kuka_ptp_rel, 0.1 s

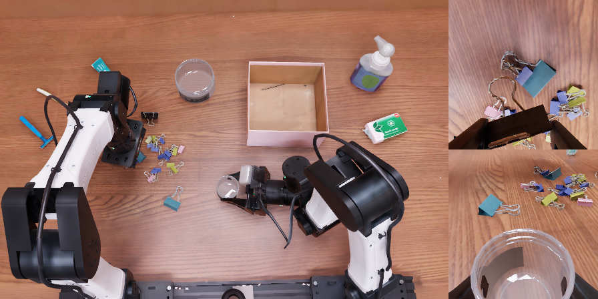R joints 29 121 20 74 -48 -20, 235 21 31, 17 94 -30, 98 -18 -1, 50. L joints -1 101 69 -57 0 -79, 313 242 79, 2 -1 -100, 98 -22 3, 44. Camera 25 32 908, 33 0 -94, -3 -100 -1

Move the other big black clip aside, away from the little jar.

R: GRIP(44.5)
L: PTP_REL {A1 2.39, A2 2.61, A3 1.20, A4 1.22, A5 0.05, A6 2.38}
L: GRIP(38.1)
